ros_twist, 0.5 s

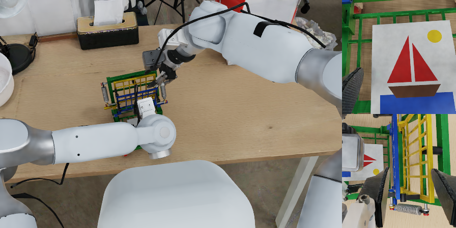R 635 -14 243, 30 48 -82, 92 10 39, 37. L 614 17 46, 64 10 -76, 17 -99 0, 88. Camera -122 22 1037, 62 -8 -78, -13 -99 0

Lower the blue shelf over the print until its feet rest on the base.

right_twist: {linear: {x: -0.012, y: -0.003, z: -0.006}, angular: {x: 0.02, y: -0.06, z: -0.03}}
right_gripper: {position: 0.020}
left_twist: {linear: {x: -0.058, y: 0.063, z: 0.064}, angular: {x: 0.00, y: 0.00, z: 0.00}}
left_gripper: {position: 0.089}
